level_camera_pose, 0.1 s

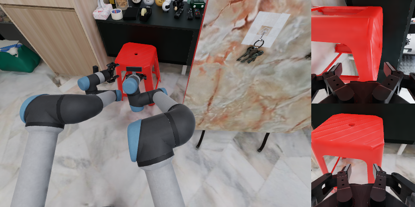R -122 730 724, 4 55 84, 100 0 -5, 45. L -275 751 789, 55 34 76, 20 -94 28, 85. Camera 750, 0 83 55, 100 0 0
R469682431504555584600500495045 L431688447555534576520406528085

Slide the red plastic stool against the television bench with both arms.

L431687447555534576520406528085
